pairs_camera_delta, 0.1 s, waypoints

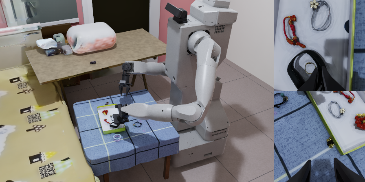R -98 30 2058, -10 99 -3, -98 -10 15, 34. L -134 223 1904, -31 47 83, 93 -4 38, 7. Camera 1299, 0 -83 -56

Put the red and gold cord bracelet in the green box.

R: rotation rx=+0.2 ry=-0.2 rz=+0.2 grip=+1 | L: position x=+1 y=+9 z=+2 rotation rx=-0.6 ry=+0.3 rz=+0.4 grip=-6
